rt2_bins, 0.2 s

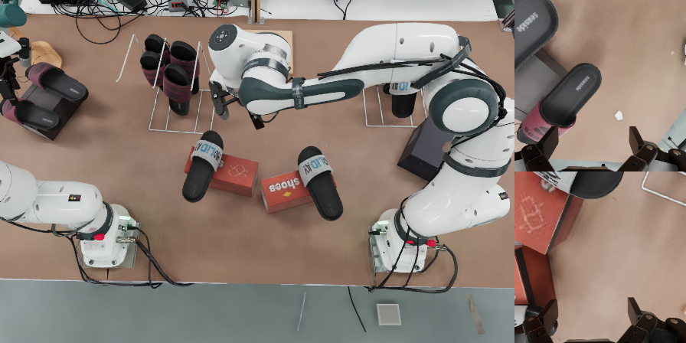R 314 -10 265, 2 -22 -97, 96 29 -5, 85. L 371 788 261, -37 14 -92, -86 -43 28, 89. Camera -167 -11 1108, 33 0 -95, 1 -100 1

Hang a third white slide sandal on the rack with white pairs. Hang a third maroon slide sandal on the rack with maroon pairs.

0 113 165 129 140 139 88 12 135 153 121 116 112 178 0
